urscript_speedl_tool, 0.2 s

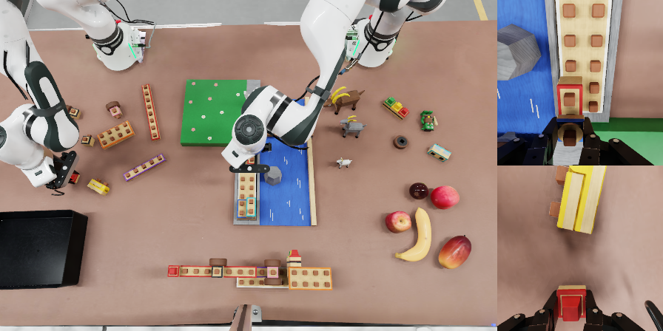R -665 1032 320, 0 100 0, -24 0 -97, 31. L -7 964 396, 1 97 25, -100 1 2, 31. Camera 1047, -2 94 33, 100 2 0

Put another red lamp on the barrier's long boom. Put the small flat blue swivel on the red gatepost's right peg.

speedl(in_tool([0.000, 0.000, 0.000, 0.00, 0.00, 0.00]), a=5) # right
rq_move(255) # right
speedl(in_tool([0.008, -0.001, 0.016, 0.00, 0.00, 0.00]), a=5) # left
rq_move(255) # left
